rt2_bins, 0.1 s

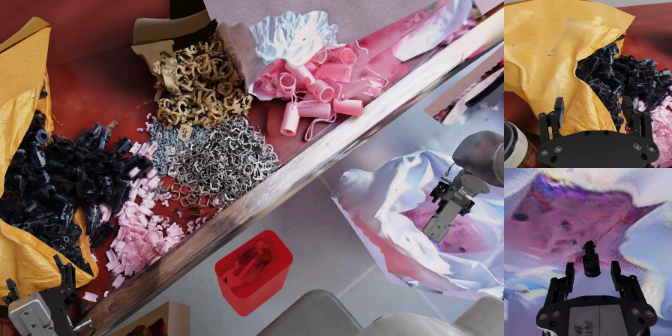R 171 -536 -242, 0 0 -100, 96 29 0, 45. L 467 226 161, 95 -13 -27, -14 -99 -2, 70. Camera 136 60 1104, 27 -21 -94, -61 -79 0

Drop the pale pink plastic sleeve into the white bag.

0 129 129 141 127 131 130 86 128 128 128 128 128 128 0
